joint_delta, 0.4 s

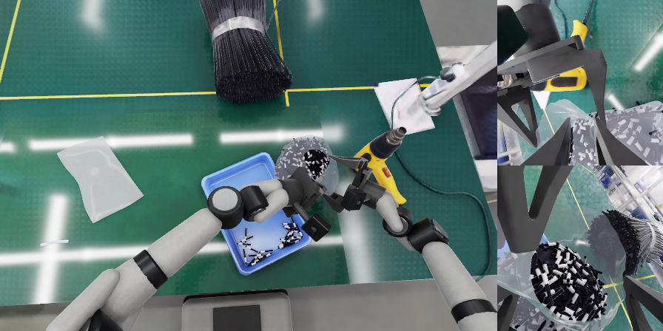R joints -28 54 -41 -67 13 -47 -25, 529 -253 188, 60 75 -29, 71 -33 62, 85. L joints -48 6 -61 -70 -27 -19 -31, 480 -221 212, 12 -80 -58, -43 49 -76, 20. Camera 340 -22 852, 32 -6 -95, -8 -100 3

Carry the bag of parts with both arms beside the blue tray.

R507387628668465439405480 L518335607740380375500490
